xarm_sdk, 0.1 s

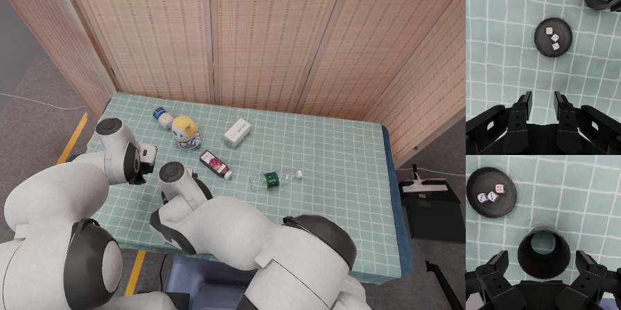R 350 168 87, 0 1 -100, -2 -100 -1, 85. L 455 339 140, 0 0 -100, -100 1 0, 30. Camera 63 7 1041, 48 -1 -88, 3 -100 2
right.set_servo_cartesian([350.3, 167.7, 87.4, -179.5, 0.1, -0.9])
right.set_gripper_position(849)
left.set_servo_cartesian([454.9, 338.8, 139.7, -180.0, 0.0, -90.7])
left.set_gripper_position(297)

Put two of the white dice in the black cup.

right.set_servo_cartesian([362.9, 152.5, 111.2, -179.1, -0.9, 2.2])
right.set_gripper_position(850)
left.set_servo_cartesian([451.2, 327.9, 134.2, -179.9, 0.0, -87.7])
left.set_gripper_position(301)
